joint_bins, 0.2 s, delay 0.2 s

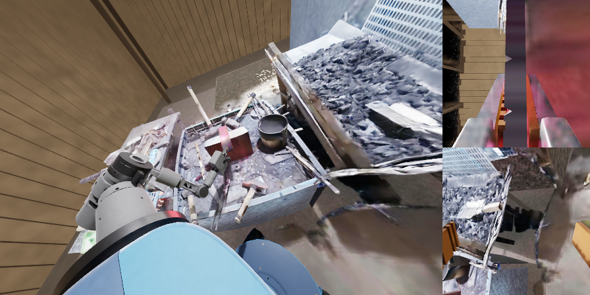R joints -82 6 114 -83 106 61, 430 -494 689, 78 2 -62, -40 -75 -53, 68. L joints 45 32 -83 69 82 -62, 493 512 259, 97 26 -1, -1 -1 -100, 7. Base. Head 47 58. Camera 251 40 833, 29 64 -71, 64 -68 -35

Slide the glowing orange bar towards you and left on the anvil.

128 128 128 128 128 128 255 132 124 127 130 130 124 0 128 128 128 128 128
